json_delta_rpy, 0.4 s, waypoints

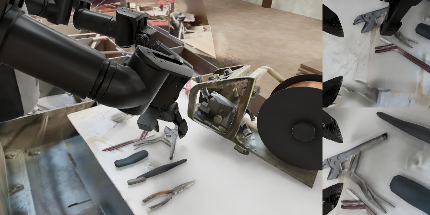R 481 -28 23, 25 16 -95, -58 82 -1, 86. L 477 122 93, 0 -2 -100, -57 82 -2, 84. Camera 66 -740 641, 40 75 -52, 88 -47 0

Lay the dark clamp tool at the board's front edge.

{"right": {"position": {"x": -1.8, "y": 0.9, "z": -16.0}, "rotation": {"roll": 0.3, "pitch": 0.8, "yaw": -0.6}}, "left": {"position": {"x": 0.9, "y": -0.2, "z": 0.0}, "rotation": {"roll": 0.0, "pitch": 0.4, "yaw": 0.7}}}
